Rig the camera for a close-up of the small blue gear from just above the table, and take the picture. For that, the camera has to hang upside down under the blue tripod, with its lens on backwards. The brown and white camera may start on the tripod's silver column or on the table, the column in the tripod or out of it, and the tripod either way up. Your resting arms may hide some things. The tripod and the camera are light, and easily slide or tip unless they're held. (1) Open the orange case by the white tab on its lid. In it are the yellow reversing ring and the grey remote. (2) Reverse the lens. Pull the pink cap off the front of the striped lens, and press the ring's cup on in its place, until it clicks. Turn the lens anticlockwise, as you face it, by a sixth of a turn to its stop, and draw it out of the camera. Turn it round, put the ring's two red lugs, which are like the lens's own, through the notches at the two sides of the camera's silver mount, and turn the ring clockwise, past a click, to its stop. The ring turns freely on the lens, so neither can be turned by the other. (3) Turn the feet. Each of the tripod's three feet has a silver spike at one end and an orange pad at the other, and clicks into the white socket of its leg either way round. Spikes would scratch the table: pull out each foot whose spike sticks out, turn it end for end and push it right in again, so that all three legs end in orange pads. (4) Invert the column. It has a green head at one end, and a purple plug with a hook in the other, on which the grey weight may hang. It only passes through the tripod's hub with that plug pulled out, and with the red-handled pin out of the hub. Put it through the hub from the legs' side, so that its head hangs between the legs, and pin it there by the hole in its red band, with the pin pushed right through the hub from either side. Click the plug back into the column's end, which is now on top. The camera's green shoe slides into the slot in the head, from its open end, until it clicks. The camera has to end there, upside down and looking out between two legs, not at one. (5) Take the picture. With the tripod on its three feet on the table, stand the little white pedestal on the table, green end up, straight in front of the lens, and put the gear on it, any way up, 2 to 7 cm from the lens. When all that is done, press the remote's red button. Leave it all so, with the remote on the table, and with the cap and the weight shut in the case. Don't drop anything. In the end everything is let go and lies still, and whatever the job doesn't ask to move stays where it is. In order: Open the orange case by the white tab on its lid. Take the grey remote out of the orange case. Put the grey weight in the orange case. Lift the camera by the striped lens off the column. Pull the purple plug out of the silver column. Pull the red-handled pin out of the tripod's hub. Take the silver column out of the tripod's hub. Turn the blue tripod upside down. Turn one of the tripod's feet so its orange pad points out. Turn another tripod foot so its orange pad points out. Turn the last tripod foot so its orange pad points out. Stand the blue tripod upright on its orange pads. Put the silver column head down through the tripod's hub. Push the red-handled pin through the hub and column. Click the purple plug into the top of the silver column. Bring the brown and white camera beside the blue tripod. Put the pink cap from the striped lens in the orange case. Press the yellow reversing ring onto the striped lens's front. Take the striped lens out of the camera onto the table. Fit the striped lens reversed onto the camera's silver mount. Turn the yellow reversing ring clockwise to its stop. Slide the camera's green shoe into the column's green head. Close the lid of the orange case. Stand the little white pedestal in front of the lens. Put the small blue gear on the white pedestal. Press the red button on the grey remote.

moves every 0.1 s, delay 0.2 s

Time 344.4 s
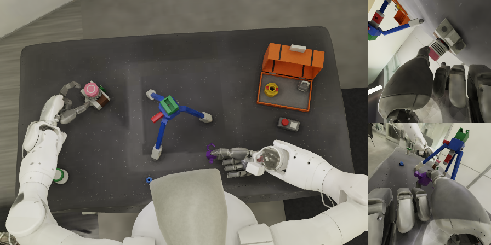C576 R526864313402483498516405526029e625795270 L412864366574550545448500585059e398807255

R510500490509495496490
R507500493507497497490
R507500494507497497490
R509500492509495497490
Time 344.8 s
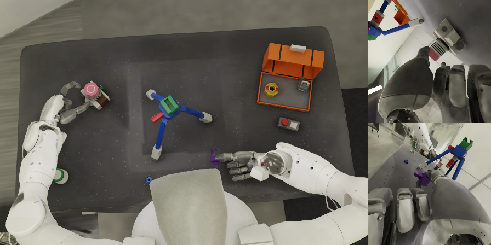C576 R529864310401488490510402516029e627793267 L412864366574550545448500585059e398807255

R510500491509495496490
R507500493506497497490
R507500493507497497490
R509500491509495496490
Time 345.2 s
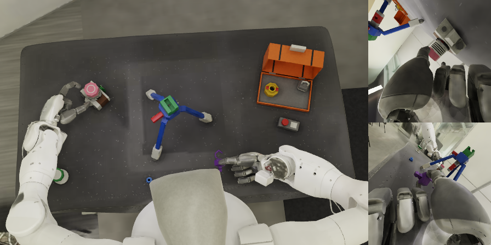C576 R533864306402495483505400505029e629790264 L412864366574550545448500585059e398807255

R510500491509495496490
R507500494506497498490
R507500493507497498490
R509500491509495496490
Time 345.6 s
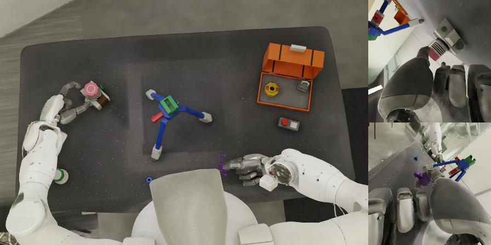C576 R536864303403502476500400493029e631788261 L412864366574550545448500585059e398807255

R510500490509495496490
R507500494506497497490
R507500493506497497490
R509500491509495496490
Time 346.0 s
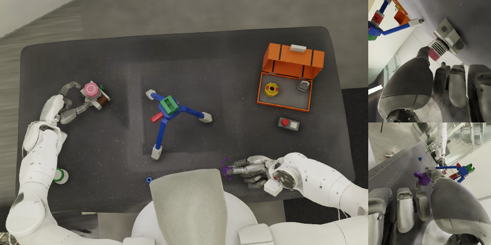C576 R540864300405510471496402481029e632785257 L412864366574550545448500585059e398807255

R510500490510495496490
R507500493506497498490
R507501494506497497490
R509501491509495496490
